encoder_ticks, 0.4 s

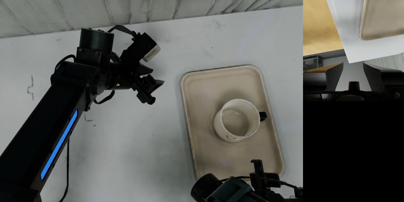R joints 31 107 43 -56 50 143, 209 -272 90, 13 -80 -59, 98 2 19, 44. L joints -19 140 108 -27 39 24, 501 -24 104, 16 -73 -67, 83 47 -31, 44. Camera 260 9 759, 27 -3 -96, -11 -99 0
2404,3265,2537,1415,2614,3669,44,1827,3642,3279,1736,2497,2326,44

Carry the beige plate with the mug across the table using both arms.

done
